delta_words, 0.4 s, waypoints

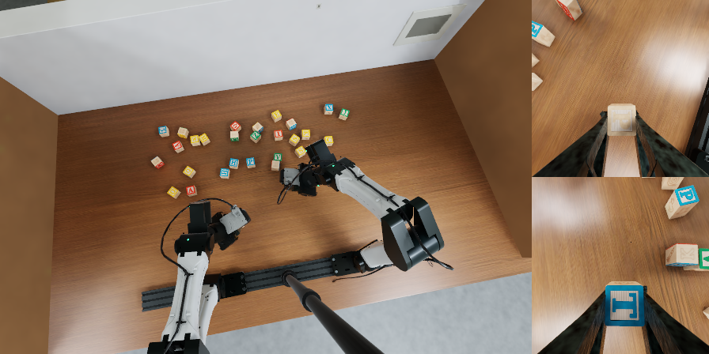R 88 879 228, -57 82 -1, 4 5 100, 29. L -97 876 90, 46 84 29, 56 -3 -83, 29. Camera 952, 0 96 28, 100 0 0

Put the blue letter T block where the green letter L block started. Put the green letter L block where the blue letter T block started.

R right 157 up 9 away 43 tipaway 2 cw 31 tipright 1 close 29 L left 138 up 7 away 40 tipaway 2 ccw 27 tipright 1 close 29
